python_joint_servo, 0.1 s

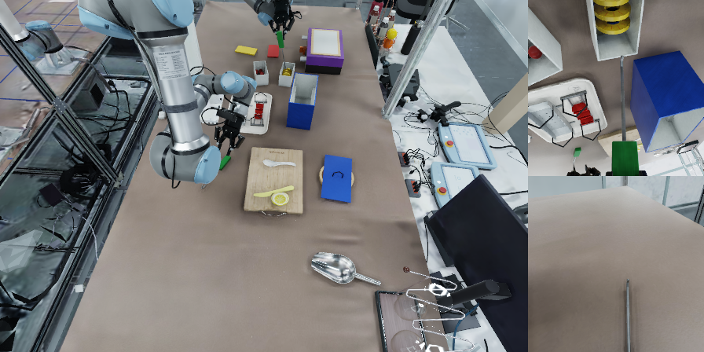R joints 17 -67 111 -142 107 179, 197 -380 83, -30 -70 -64, -91 41 -1, 48. L joints -49 -101 -96 -176 -135 -173, 416 237 263, 3 -81 -59, 96 -14 24, 26. Camera 419 -1121 994, -3 57 -82, 100 7 1
right.servo_j([0.295, -1.174, 1.941, -2.484, 1.859, 3.124])
right.gripper.move(0.048)
left.servo_j([-0.851, -1.771, -1.681, -3.077, -2.352, -3.027])
left.gripper.move(0.026)

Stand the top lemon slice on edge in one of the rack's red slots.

right.servo_j([0.304, -1.188, 2.013, -2.529, 1.793, 3.059])
left.servo_j([-0.851, -1.771, -1.682, -3.076, -2.352, -3.027])
left.gripper.move(0.000)
